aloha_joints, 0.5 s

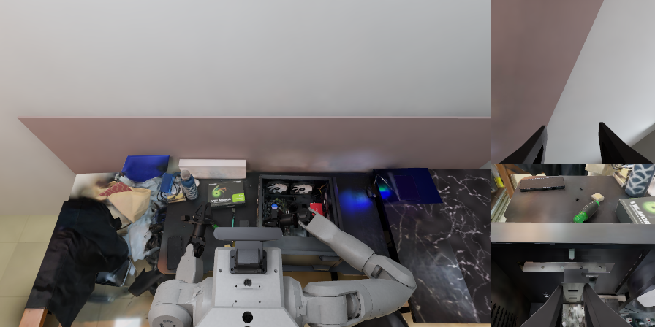R joints -18 -58 51 110 -31 -6 43, 410 -89 161, 3 89 -45, 100 -4 0, 18. L joints -29 9 0 -121 113 16 19, 453 193 301, 88 -24 40, -30 36 88, 44. Camera -86 2 1492, 54 0 -84, -1 -100 -1
[-0.511, 0.149, 0.006, -2.114, 1.968, 0.275, 0.331, 0.49, -0.314, -1.017, 0.892, 1.918, -0.543, -0.102, 0.759, 0.19]

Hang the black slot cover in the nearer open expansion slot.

[-0.511, 0.149, 0.006, -2.114, 1.968, 0.275, 0.331, 0.50, -0.308, -0.990, 0.900, 1.896, -0.533, -0.088, 0.747, 0.00]
